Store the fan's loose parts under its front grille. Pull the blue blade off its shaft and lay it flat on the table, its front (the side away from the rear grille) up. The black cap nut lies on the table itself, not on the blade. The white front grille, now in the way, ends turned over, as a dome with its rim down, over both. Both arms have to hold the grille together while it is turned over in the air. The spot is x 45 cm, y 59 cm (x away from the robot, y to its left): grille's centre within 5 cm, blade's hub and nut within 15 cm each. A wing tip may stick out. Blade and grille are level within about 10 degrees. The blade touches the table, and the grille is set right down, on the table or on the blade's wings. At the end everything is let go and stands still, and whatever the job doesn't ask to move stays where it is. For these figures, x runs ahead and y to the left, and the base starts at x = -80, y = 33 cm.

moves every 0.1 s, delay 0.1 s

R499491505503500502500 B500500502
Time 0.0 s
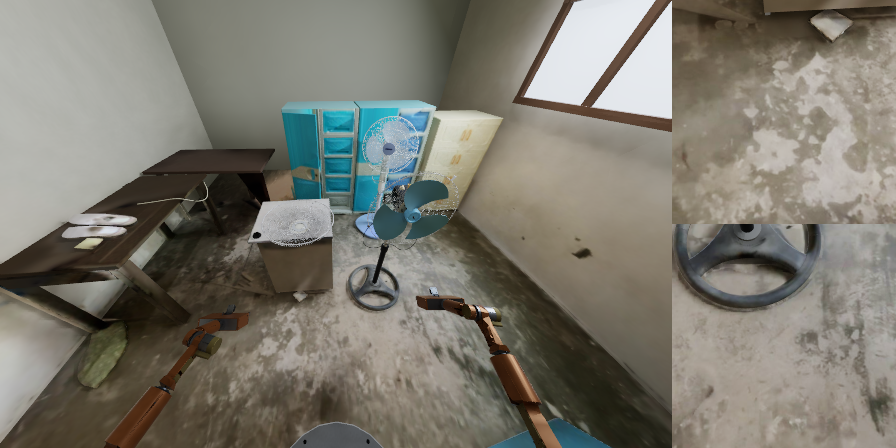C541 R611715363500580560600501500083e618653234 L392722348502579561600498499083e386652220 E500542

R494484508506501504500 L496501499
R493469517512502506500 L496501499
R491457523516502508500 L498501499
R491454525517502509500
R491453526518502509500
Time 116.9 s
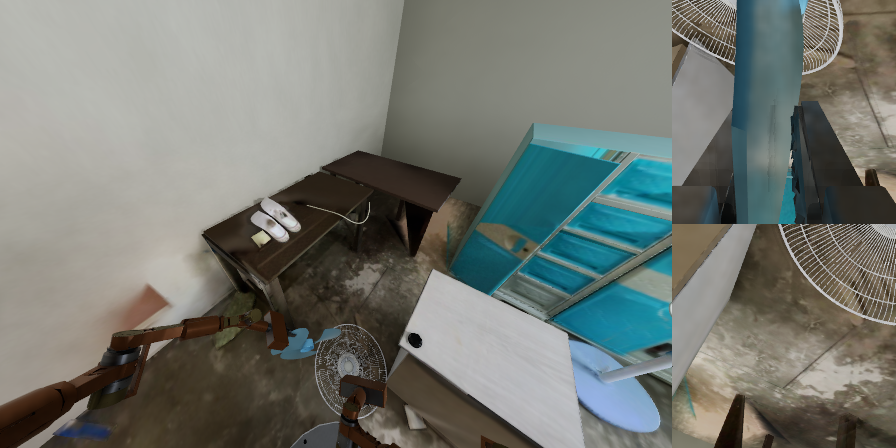C540 R532746293533586538406526523065e569646224 L446753338558581512461514591007e367631288 E500542

hold
hold
L504494500
L507489499499499500494
L513479500499498501494
L518471500500497502494
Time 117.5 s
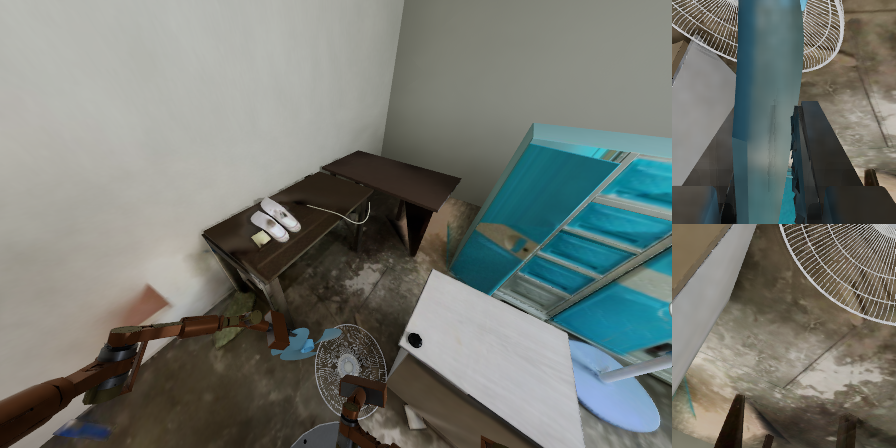C540 R532746293533586538406526523065e569646224 L449749338557581512458516589007e368624296 E500542

L519468502500498502494
L520465503500499501494
L520462508500497501493e552436560
L521465508501497502494
L524468505500497501493
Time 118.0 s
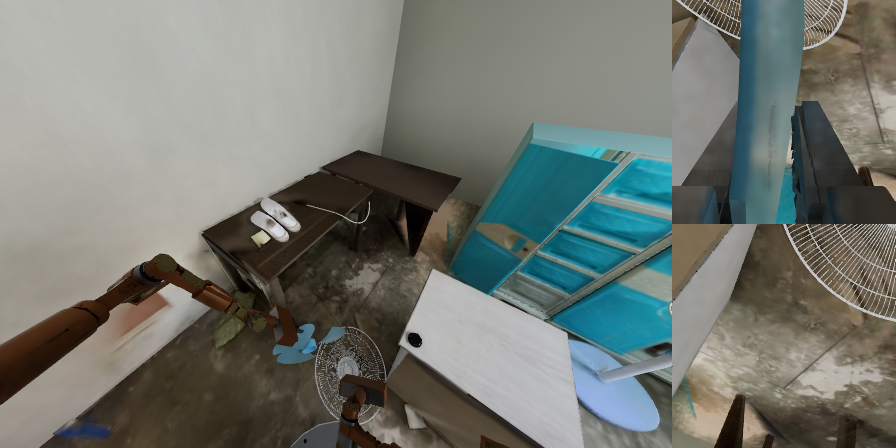C540 R532746293533586538406526523065e569646224 L459732336554583514453516587007e384597324 E500542

L526469503499497500494e528468517
L526470502499497500494e528470513
L526471501499496501494
L526472501499496501494
L527473501499497500494
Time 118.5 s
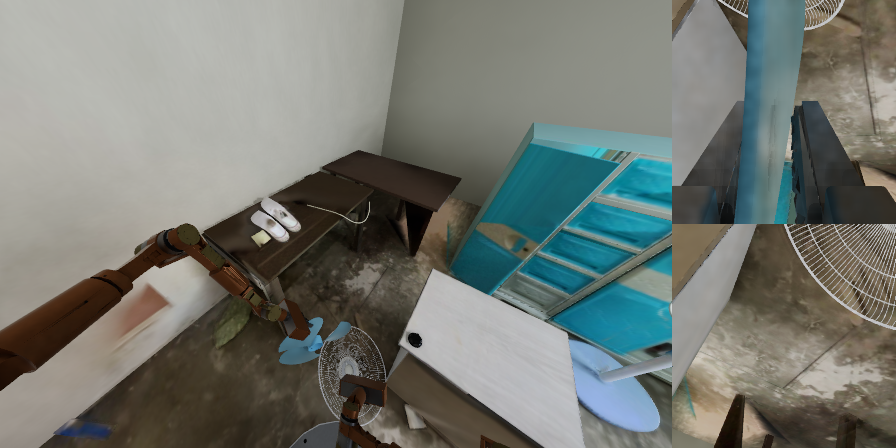C540 R532746293533586538406526523065e569646224 L473717337551585515448517584007e401580333 E500542

L520480502
L513487501500498500494
L506494501
L503498501
hold
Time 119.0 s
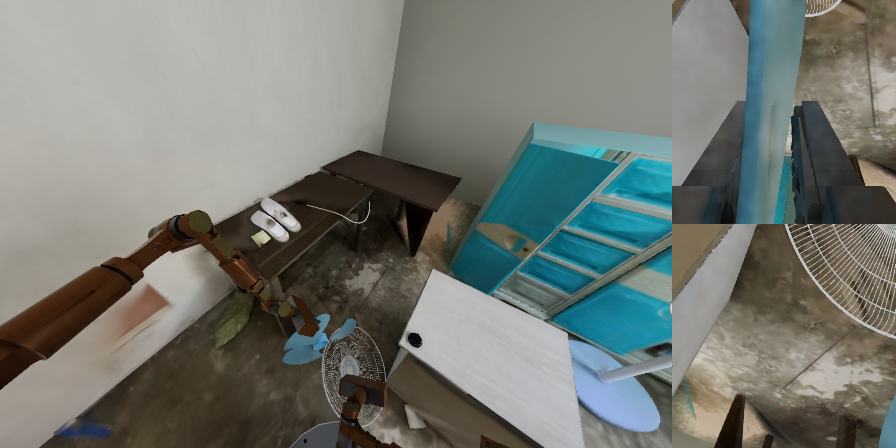C540 R532746293533586538406526523065e569646224 L478711337551585516446517583007e411572334 E500542

hold
L503496501
L505492502499500499494
L509485502499500498494
L511481501
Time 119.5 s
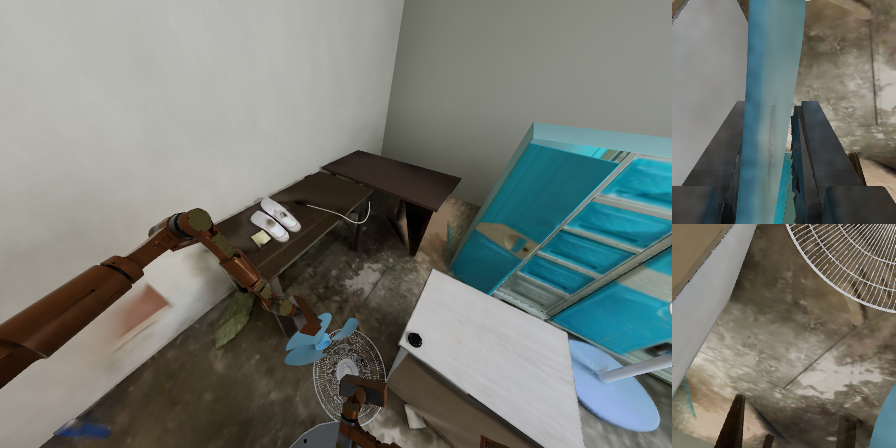C540 R532746293533586538406526523065e569646224 L481709337552584515446519582007e411570334 E500542

L512480501500501498494
L513480502500501497494
L513481502e507484501
L514482502499501498494e510484501
L511486501
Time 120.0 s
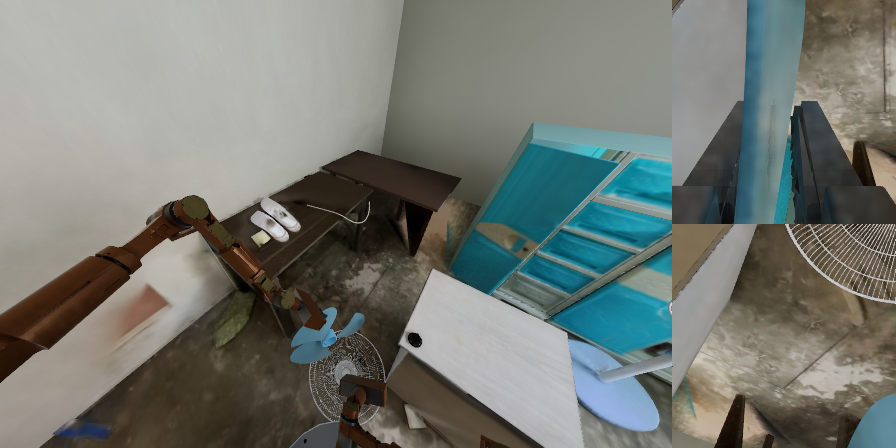C540 R532746293533586538406526523065e569646224 L488697337556582513446523581007e413562335 E500542

L506492501
L503496501
hold
hold
hold
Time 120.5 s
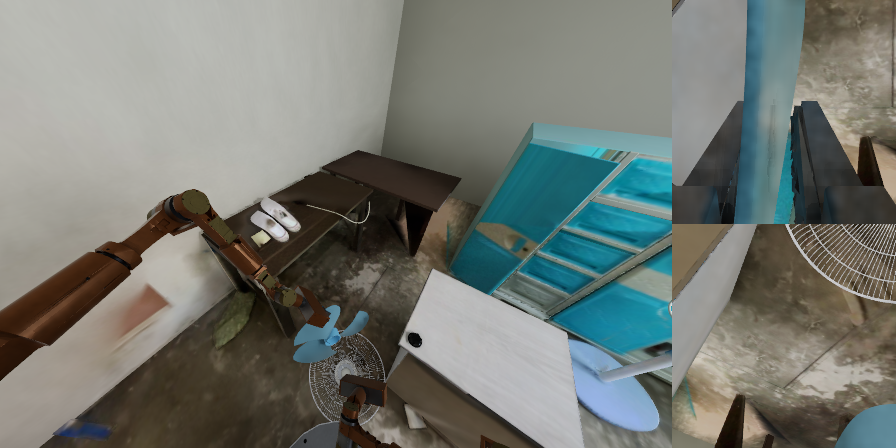C540 R532746293533586538406526523065e569646224 L490695338556582513447523582007e415559335 E500542

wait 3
B499501495
B498502490
B496503485
B495504483
B495504481
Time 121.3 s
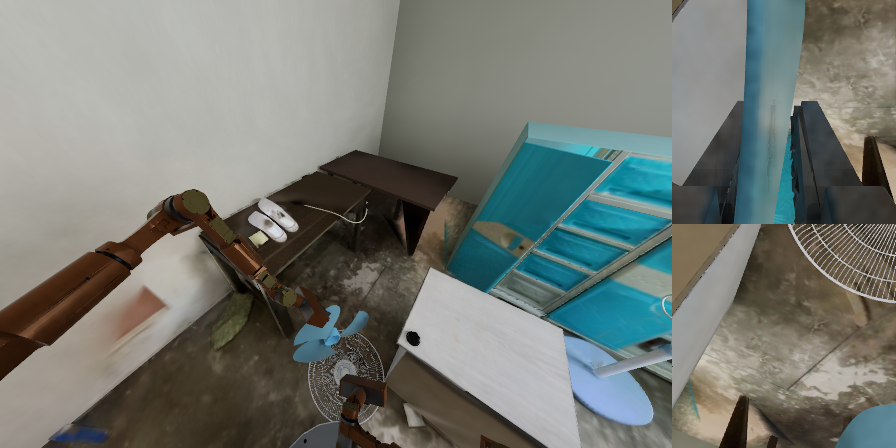C540 R532746292533586538406526524065e569646223 L490695337556582513448523582007e415559336 E500542

B495504481
B494504481
B494504480
B494504480
B494504481
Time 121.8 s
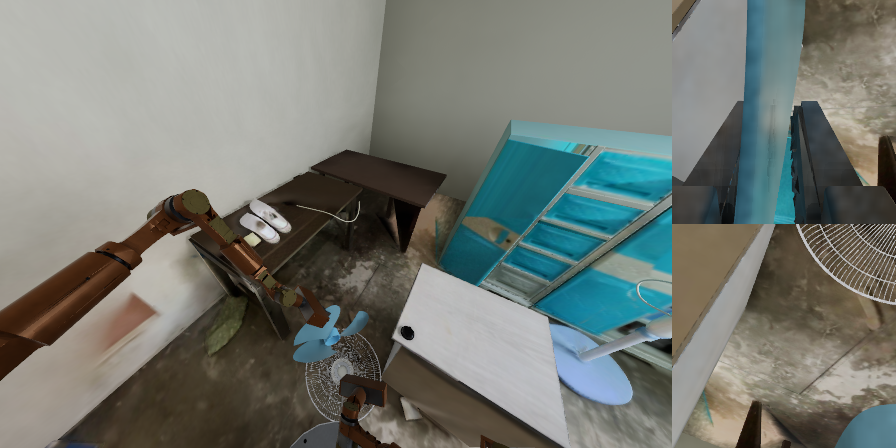C539 R537745294533586538406526523065e574645225 L495694340556582513448523582007e420558338 E500542

B494504481
B494504481
B494504480
B494504480
B496503486
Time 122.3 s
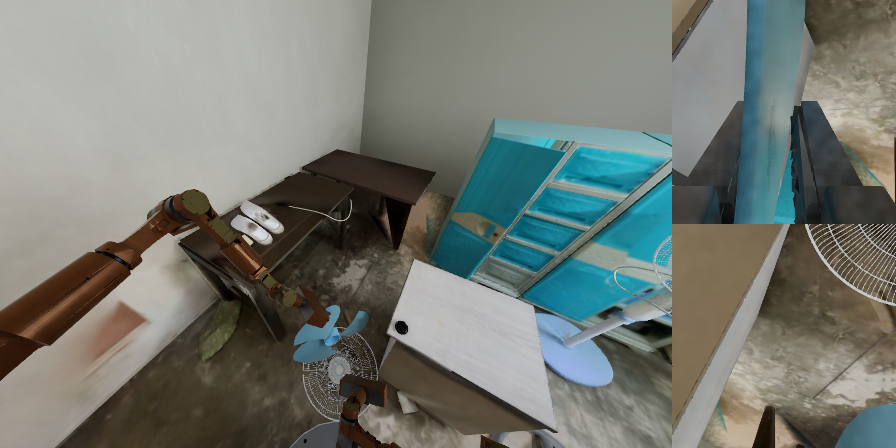C539 R536744295534586538407526524065e573644226 L495693341556582512449523583007e419557339 E500542

B497502491
hold
hold
hold
hold
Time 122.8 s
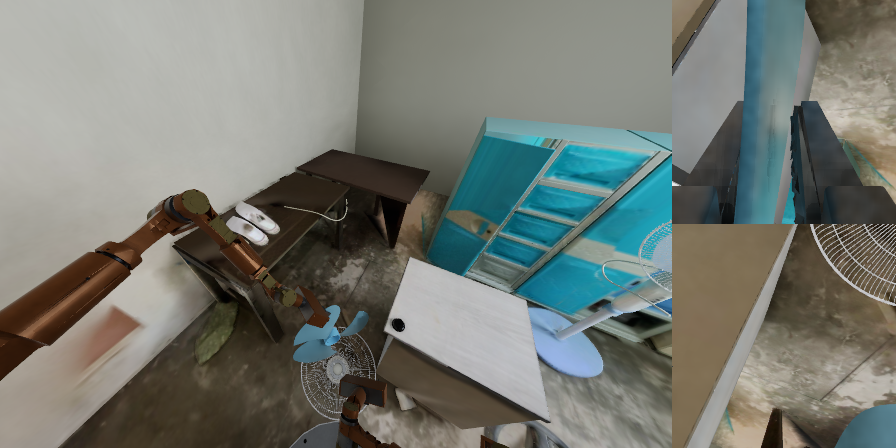C539 R535744296533586538406526523065e573644227 L493693341556582513448523582007e417559339 E500542

L495506498501499500494
L489512497
L480522494501498499494e481524500
L472530492502497499494
L469533491502496500494
L469533491502497500494
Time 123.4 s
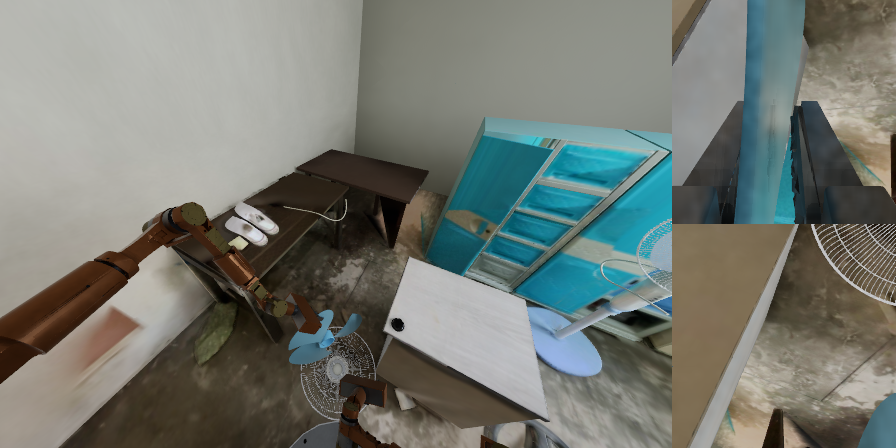C539 R535744296533586538406526523065e573644227 L483704339556581519444520581007e409570338 E500542

L469533491502497499494e465538492
L468533491502497499494e461539489
L467533490501496500494
L468533490501496500494
L469533491502497499494e464537481
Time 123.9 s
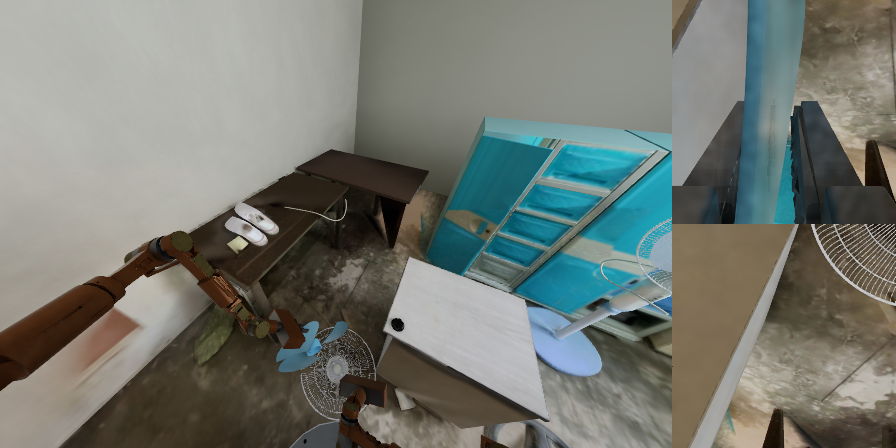C539 R535744296533586538406526523065e572644227 L466721334556579525440518578007e394588332 E500542

L469533490502497499494e461538477
L467534490502496500494
L468533490502496500494
L469533490502497499494e467533469
L468533490502497499494e465534464
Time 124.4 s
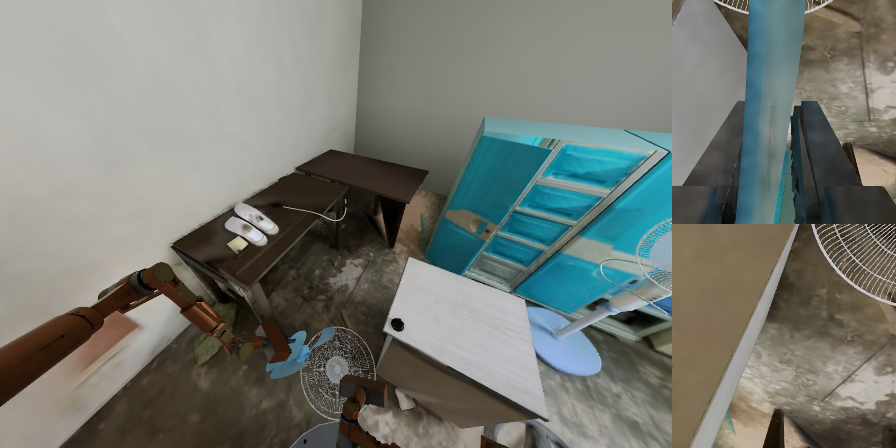C539 R535744296533586538406526524065e572644227 L451738330556576532436515575007e378606319 E500542

L466534489502497500494
L467534488501497500494
L470532489502497500494e478529459
L471531489502497500494e478530455
L500500500500500500494 B500500500
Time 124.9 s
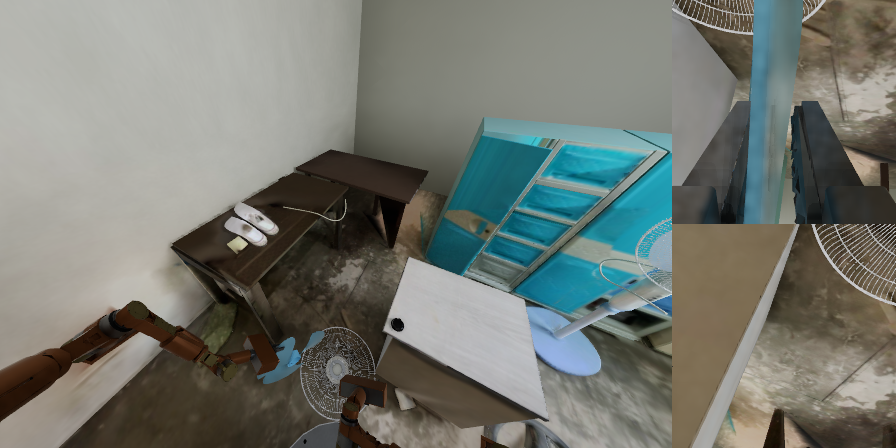C539 R535744296533586538406526523065e572644227 L435752326554575538431514571007e367619304 E500542

L500500500500500500494
L501496509
L500499502
hold
hold
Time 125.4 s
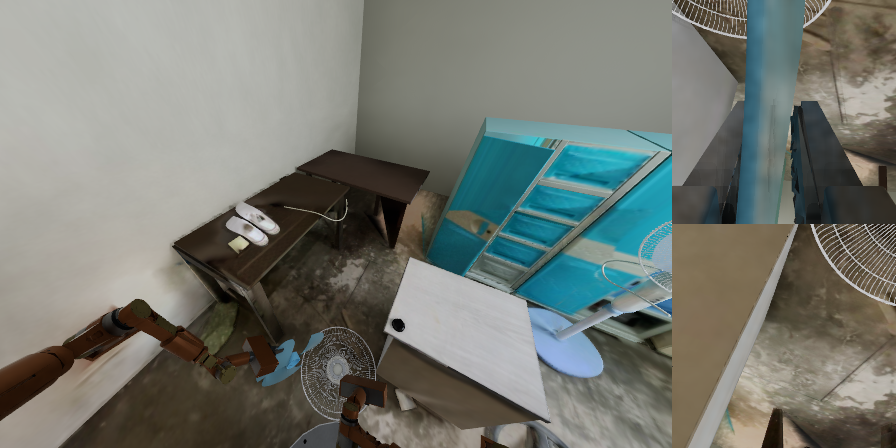C539 R535744296533586538406526523065e573644227 L438751327555574538432514572007e368619305 E500542

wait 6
L499501500
L499501499500499501494
L499501498500498502494
L499501498e491503492
L498501498500499502494e490504491
L499501497
L499502498499498501494
